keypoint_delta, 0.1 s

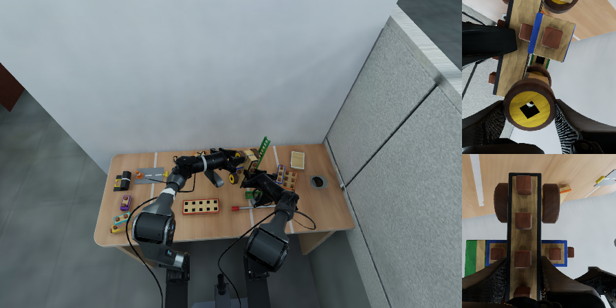R 78 855 486, -54 41 74, -84 -35 -41, 31. L 30 788 517, 85 33 42, -52 37 77, 51. Camera 1026, 0 83 56, 100 0 0

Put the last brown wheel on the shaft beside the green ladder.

R500500500473489487526511513 L499502499521485470478515532
